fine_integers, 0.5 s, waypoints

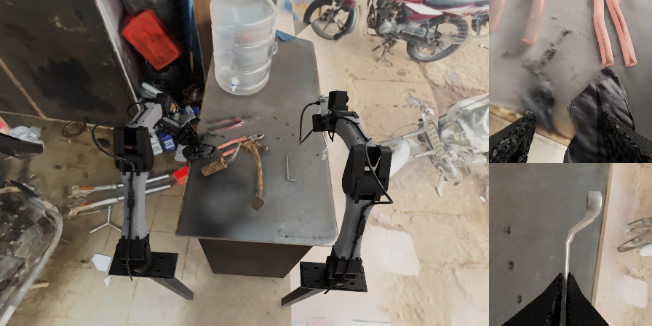R 568 -293 93, 62 5 -78, 15 -99 6, 6. L 499 212 27, 5 -71 -71, -87 -38 32, 61. Camera -162 -9 922, 53 1 -85, 6 -100 2
56835,-29290,9302,29522,2518,10314,589,49889,21157,2702,21076,-12054,5559,6090

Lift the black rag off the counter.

62353,-28368,5355,29936,2629,9171,0,50135,21135,104,20981,-12195,5663,4662
